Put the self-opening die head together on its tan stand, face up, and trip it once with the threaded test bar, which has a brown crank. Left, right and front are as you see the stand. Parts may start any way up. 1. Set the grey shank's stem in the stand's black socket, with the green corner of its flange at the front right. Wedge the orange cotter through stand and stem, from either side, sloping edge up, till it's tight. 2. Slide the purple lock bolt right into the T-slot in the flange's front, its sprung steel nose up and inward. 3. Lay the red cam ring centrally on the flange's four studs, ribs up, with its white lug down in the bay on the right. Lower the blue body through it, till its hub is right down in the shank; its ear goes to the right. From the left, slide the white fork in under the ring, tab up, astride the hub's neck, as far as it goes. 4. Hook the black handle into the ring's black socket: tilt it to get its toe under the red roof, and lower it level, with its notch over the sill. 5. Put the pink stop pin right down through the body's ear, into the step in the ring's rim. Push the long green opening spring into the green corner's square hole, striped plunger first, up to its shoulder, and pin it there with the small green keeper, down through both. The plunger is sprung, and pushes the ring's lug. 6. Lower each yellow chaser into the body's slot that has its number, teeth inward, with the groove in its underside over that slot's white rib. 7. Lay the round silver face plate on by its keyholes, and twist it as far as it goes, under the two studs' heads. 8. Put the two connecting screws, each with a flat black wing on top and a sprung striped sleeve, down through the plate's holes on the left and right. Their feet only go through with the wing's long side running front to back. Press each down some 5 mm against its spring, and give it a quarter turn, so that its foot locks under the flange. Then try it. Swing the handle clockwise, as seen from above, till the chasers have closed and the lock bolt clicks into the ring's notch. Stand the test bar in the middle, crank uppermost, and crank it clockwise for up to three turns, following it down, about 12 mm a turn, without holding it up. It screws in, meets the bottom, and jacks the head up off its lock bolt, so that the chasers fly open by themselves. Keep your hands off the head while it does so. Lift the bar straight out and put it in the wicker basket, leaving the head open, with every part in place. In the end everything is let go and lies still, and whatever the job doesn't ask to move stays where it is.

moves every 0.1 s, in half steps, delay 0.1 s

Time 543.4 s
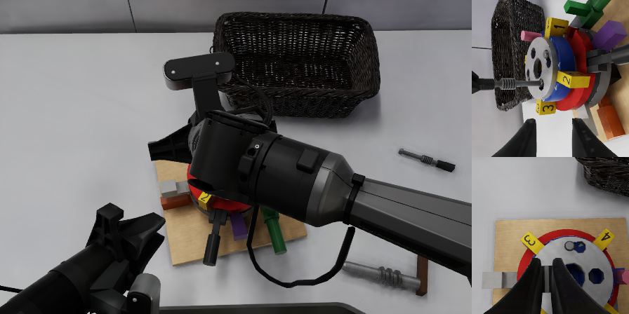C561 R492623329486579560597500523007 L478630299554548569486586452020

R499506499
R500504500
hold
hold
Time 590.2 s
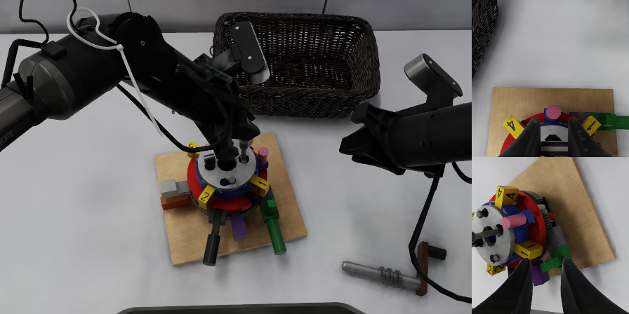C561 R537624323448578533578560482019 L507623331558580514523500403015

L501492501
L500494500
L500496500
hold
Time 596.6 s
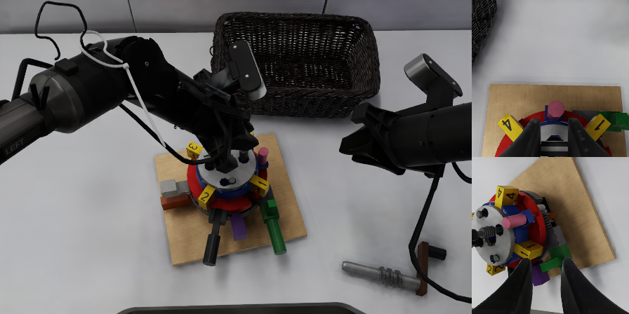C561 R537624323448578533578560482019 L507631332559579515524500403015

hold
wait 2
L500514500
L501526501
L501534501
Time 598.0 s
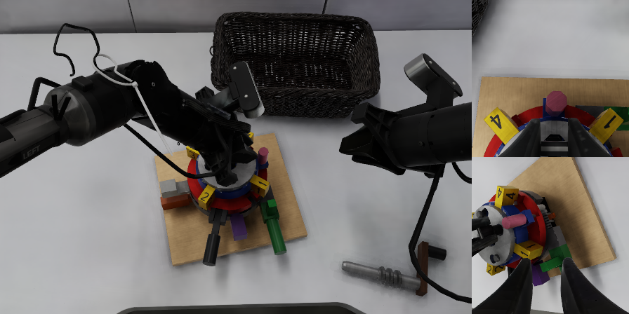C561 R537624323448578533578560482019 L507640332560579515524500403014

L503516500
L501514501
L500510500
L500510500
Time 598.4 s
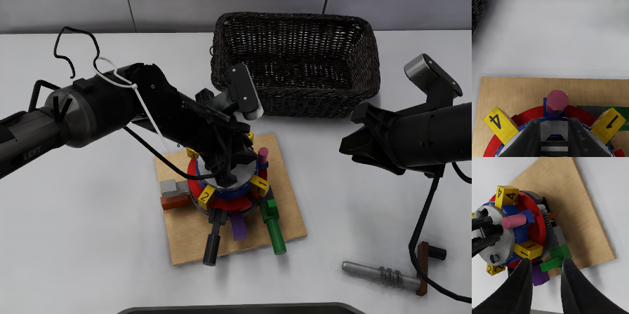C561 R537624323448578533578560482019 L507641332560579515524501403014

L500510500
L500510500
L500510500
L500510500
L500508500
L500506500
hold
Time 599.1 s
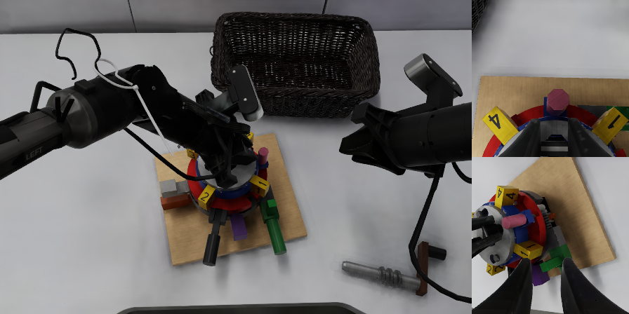C561 R537624323448578533578560482019 L507641332560579515524500403014

hold
L501502499500494500490
L501502499500486500490
L500502500500476500490
L501498501500468500490
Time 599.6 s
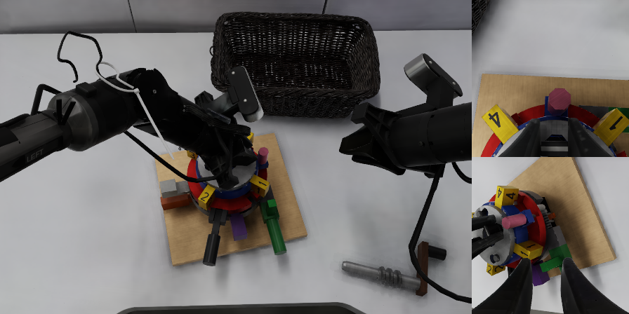C561 R537624323448578533578560482019 L507642332559579519530500405015

L500498503500466500490
L500498503500464500490
L500498503500466500490
L500498503500468500490
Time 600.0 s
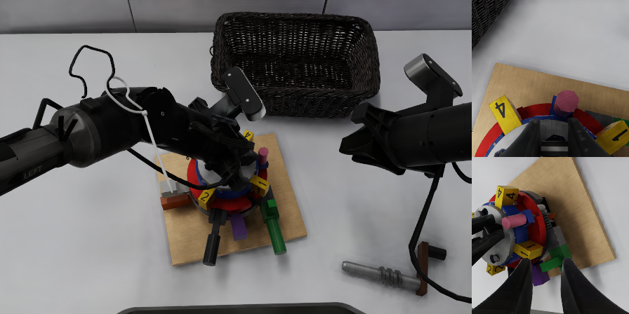C561 R537624323448578533578560482019 L507642333554579529548500412015

L499498501500470500490
L499498501500472500490
L499498501500472500490
L499498501501474499490
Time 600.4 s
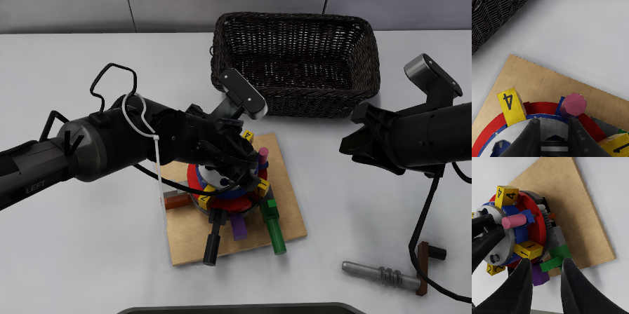C561 R537624323448578533578560482019 L506642333548579537561500421015

L500498500501474499490
L500498500500476500490
L499500499500476500490
L497500500500476500490
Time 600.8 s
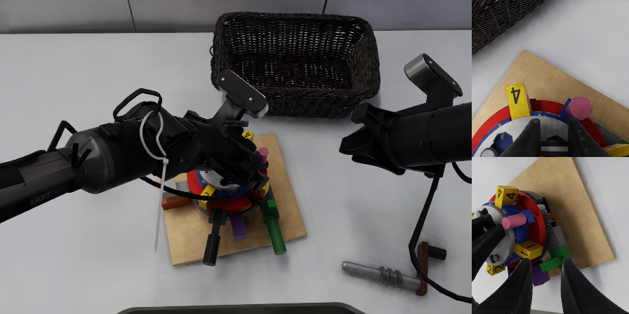C561 R537624323448578533578560482019 L506642333542579544572500431015

L497500500500474500490
L499500501500472500490
L499500501499470501490
L497500500499470501490
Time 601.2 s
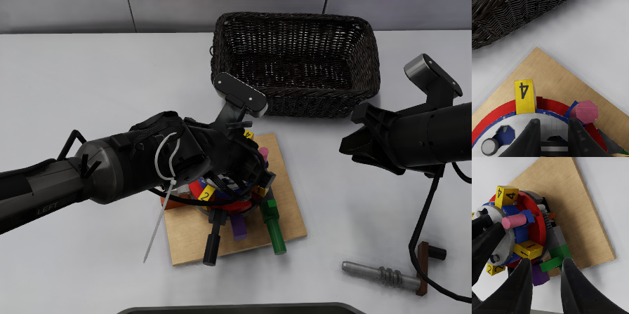C561 R537624323448578533578560482019 L506642334535579550582500443015

L497500500499466501490
L497500500500464500490
L496500502500458500490
L496500502500454500490
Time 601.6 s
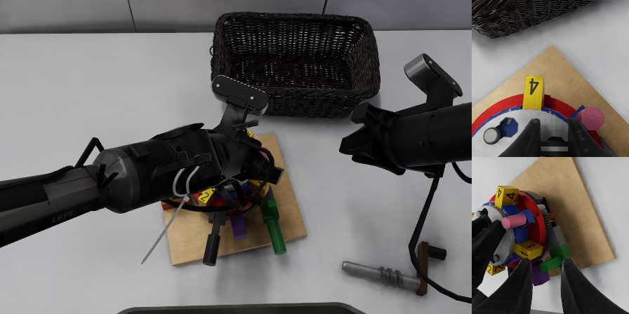C561 R537624323448578533578560482019 L505642334526579555590500457015

L494498500500450500490
L494498500500448500490
L494498500500446500490
L493498499500446500490
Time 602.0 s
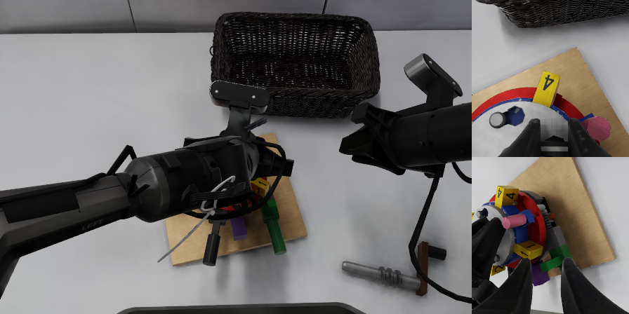C561 R537624323448578533578560482019 L504642334510579560599500483015

L493498499500446500490
L493498499500448500490
L493498499500454500490
L494498497500458500490
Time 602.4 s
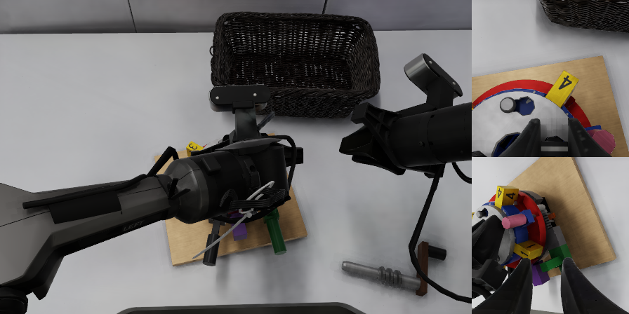C561 R537624323448578533578560482019 L504642334493580560599501510014

L494498497500464500490
L496498496500470500490
L496498496501480499490
L497498497501488499490
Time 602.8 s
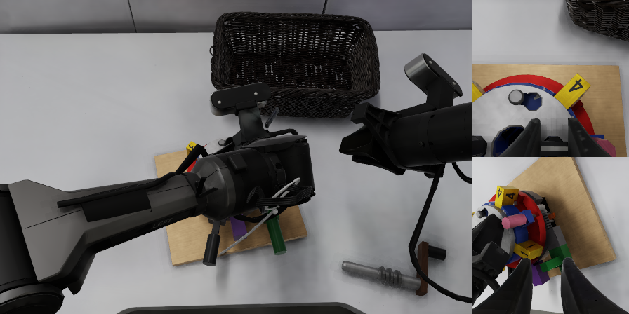C561 R537624323448578533578560482019 L503642334484580558597501525014

L497498497500492500490
hold
hold
hold
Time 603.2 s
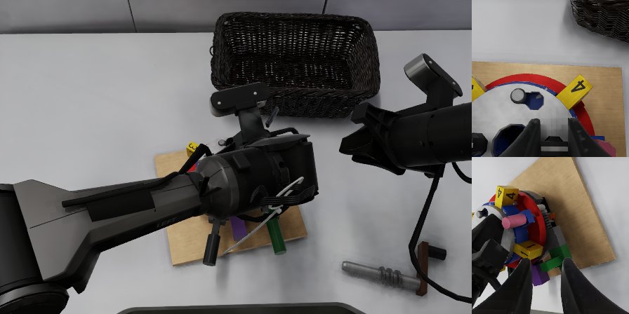C561 R537624323448578533578560482019 L503642334483580558596501527015

hold
hold
hold
hold
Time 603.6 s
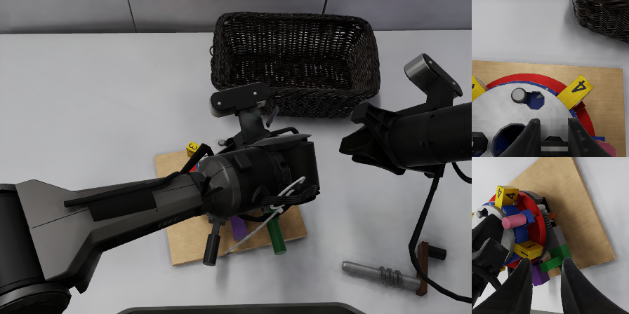C561 R537624323448578533578560482019 L503642334482580558596500528015

hold
L501492499
L501486499501502501490
L501482499
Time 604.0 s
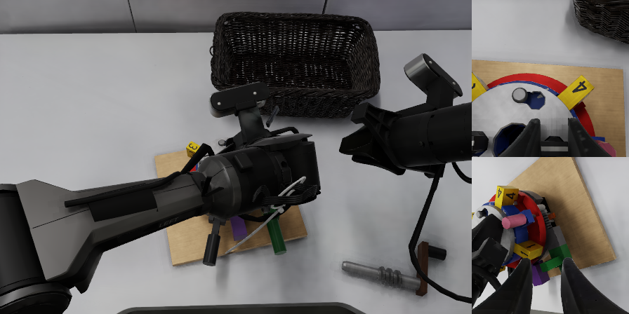C561 R537624323448578533578560482019 L503641334482579558596500529015

L501480499
L500482500
L500486500
L500488500
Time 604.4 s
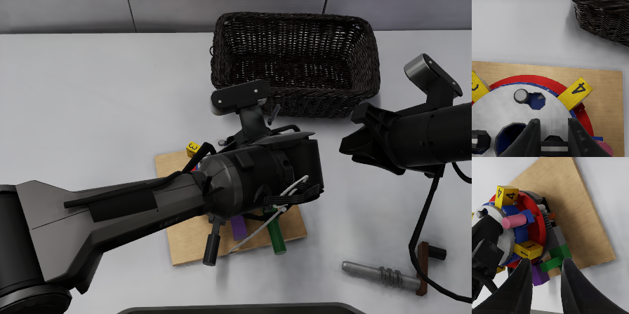C561 R537624323448579533578560482019 L503640333482579558596501529015

L500488500
L500488500
L500488500
L500490500
L500490500
L500490500
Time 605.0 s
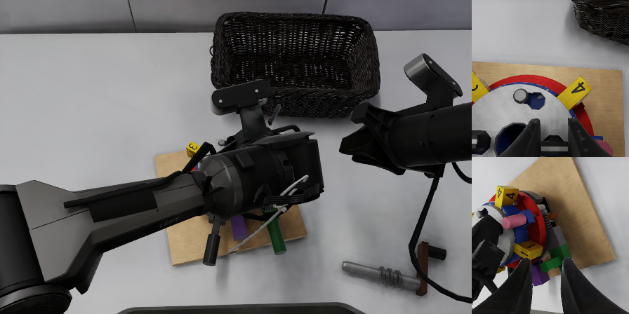C561 R537624323448579533578560482019 L503640333482579558596501529015

L500490500
L500490500
L500490500
L500490500
L500490500
L500492500
L500492500
L500492500
L499492499
L500492500501500499517
L500492500501500499517
L500492500501500499514
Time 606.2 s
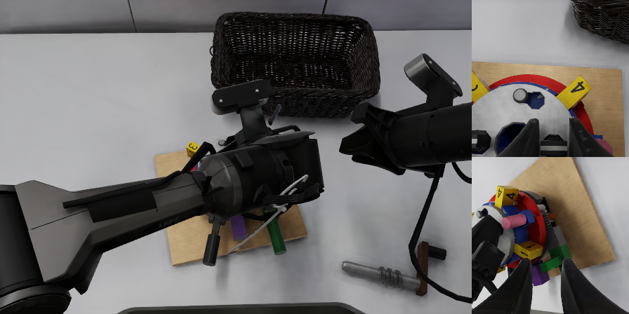C561 R537624323448579533578560482019 L504639333483580558596500528028

L496502504
L493508505
L494508503
L494508503
L494496500
L494486497499500501500
L496474475497508497500
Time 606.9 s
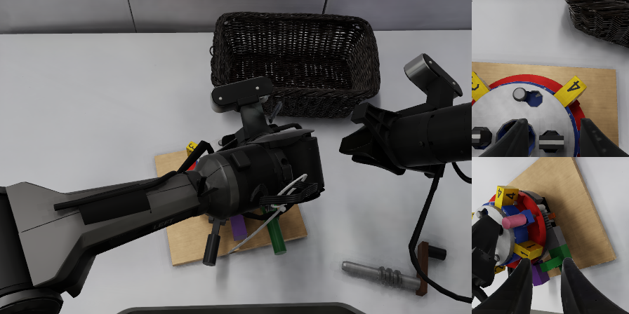C561 R537624323448579533578560482019 L504637332483580558596500527030

L498468455494516492500
L494474432491522492500
L490486421488526492500
L489494417488528492500
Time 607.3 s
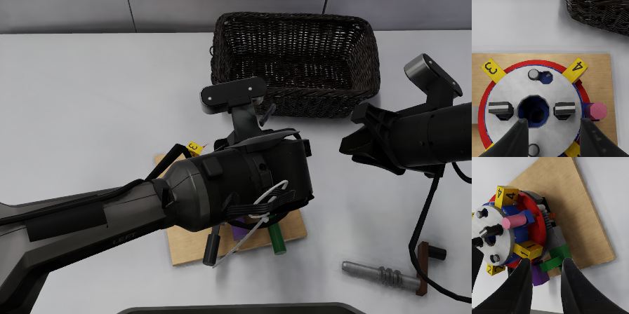C561 R537624323448579533578560482019 L502631323492583556598497518030

L486512417486528495500
L483528420486528498500
L483542420485528502500
L489536444489520501500
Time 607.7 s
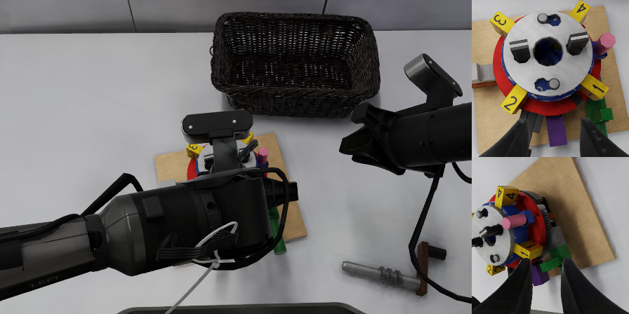C561 R537624323448579533578560482019 L499632309502587549600496503030

L487542448489518503500
L485546451489518503500
L483550450489518506500
L490538467492512503500
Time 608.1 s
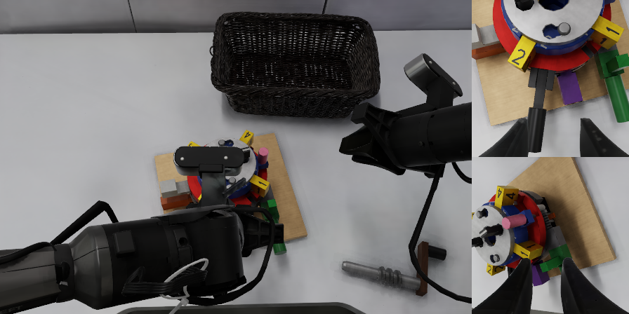C561 R537624323448579533578560482019 L496637300505590543600498493030

L492536476493510502500
L492536482496508502500
L492538482496508502500
L493536483496508502500
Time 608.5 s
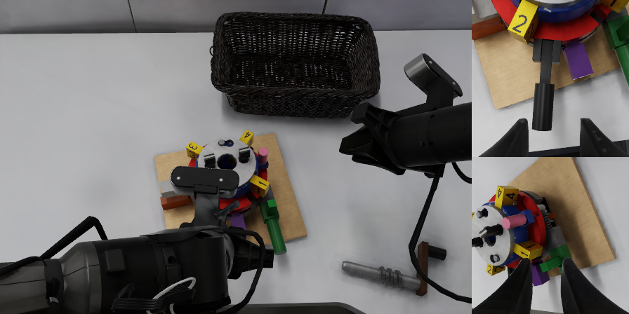C561 R537624323448579533578560482019 L494642296505591540599499488030

L497526489497504500500
L499524499
L500524506
L500526508
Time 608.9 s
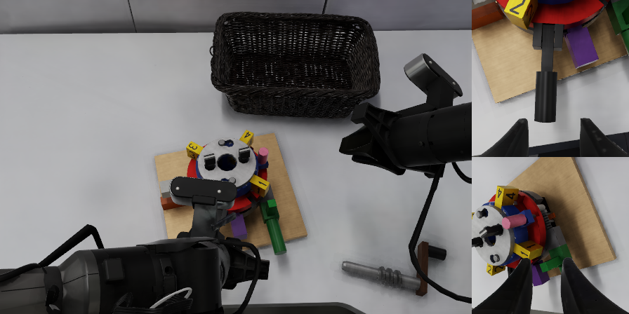C561 R537624323448579533578560482019 L494644295507592539599499486030

L499528510
L499530513
L496528513
L496524510
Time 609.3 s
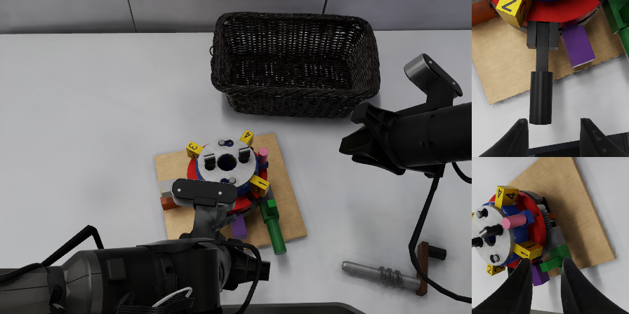C561 R537624323448579533578560482019 L494646295508592538599498486030

L495520509
L496518507
L496518507
L495516509
L498516509
L496518507
L496518507
L496516507
L495516509
L498516509
L496516507
L495516509
L495532517500500506500
L496544523502502507500
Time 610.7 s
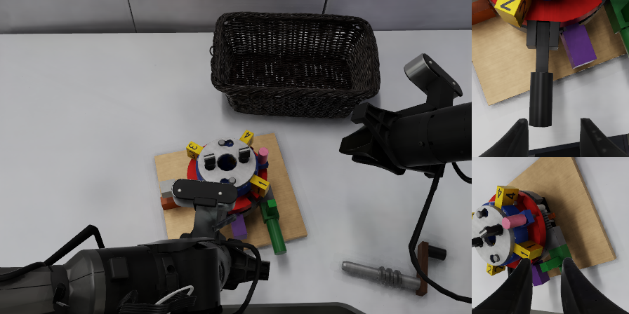C561 R537624323448579533578560482019 L494647295508592538599498486030

L494544522502504507500
L495542520
L495538520
L497538519
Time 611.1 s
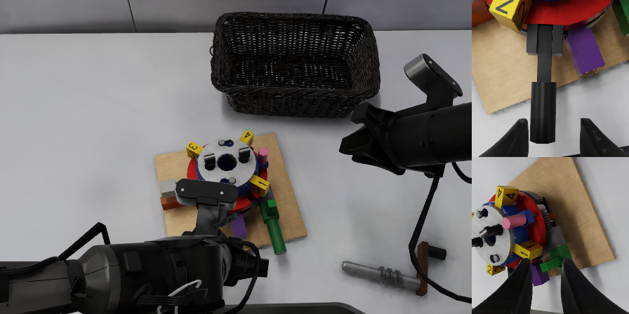C561 R537624323448579533578560482019 L494651298507592538599499485030

L495532514
L495530514
L495530514
L495528512
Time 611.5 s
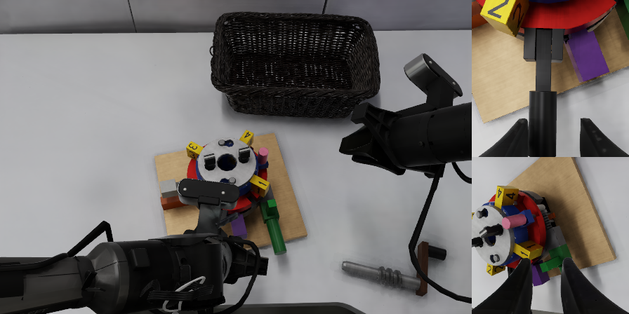C561 R537624323448579533578560482019 L494654299507592538599500484030

L496530513
L496534513
L498532511
L498524509
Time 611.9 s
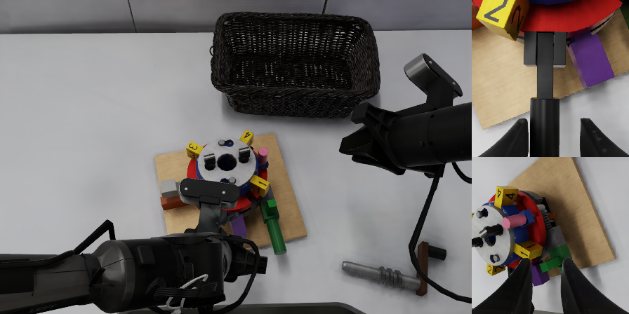C561 R537624323448579533578560482019 L494656300506592538599500484030

L496518507
L496516507
L496516507
L496516507
L497516506
L496516504
L496514504
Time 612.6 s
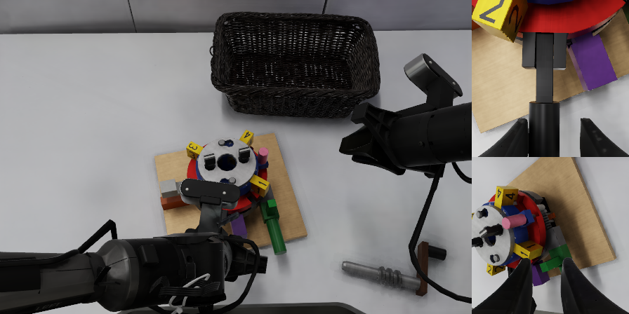C561 R537624323448579533578560482019 L494657300506592539599500484030

L496512504
L496512504
L496512504
L494510503
L496510502
L496510502
L496510502
L494510503
L494510503
L497508503
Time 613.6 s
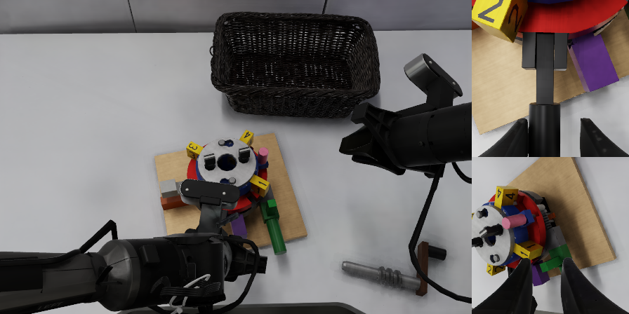C561 R537624323448579533578560482019 L494657300506592539599500484030

L497508503
L497508503
L497506503
L497506503
L497506503
L497506503
L497506503
L497506503
L497504500
hold
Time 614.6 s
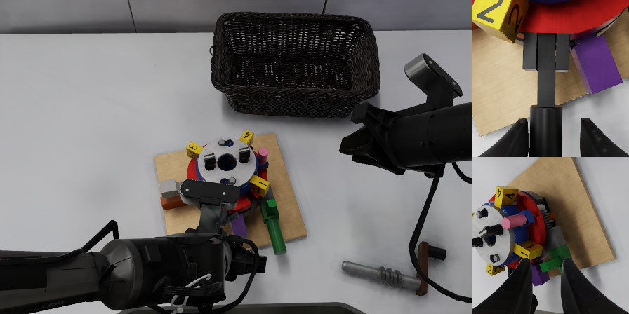C561 R537624323448579533578560482019 L494658301506592539599501484030

hold
hold
L496500502500500500470
L493498502500502497470
L496496502500502497483
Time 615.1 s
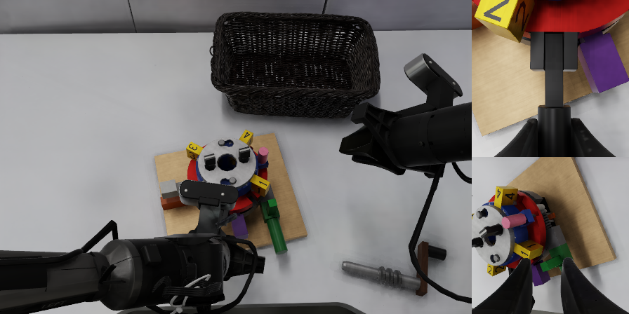C561 R537624323448579533578560482019 L493659301506592539599501484017

L496496502500502500483
L496496502500500500483
L496496502
L489496503500508500490
L483496504500514500490
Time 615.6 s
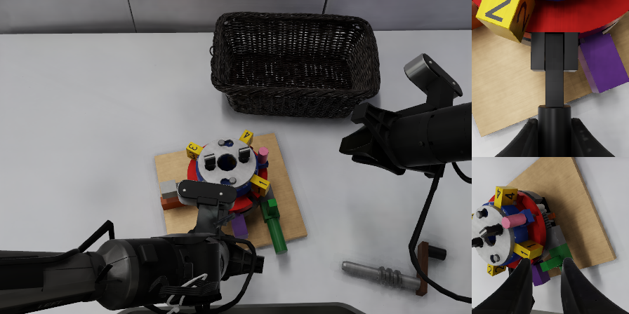C561 R537624323448579533578560482019 L493659301507592538599500483017

L476498505501520501490
L471498506501522501490
L469498507500524503490
L469498507500524503490
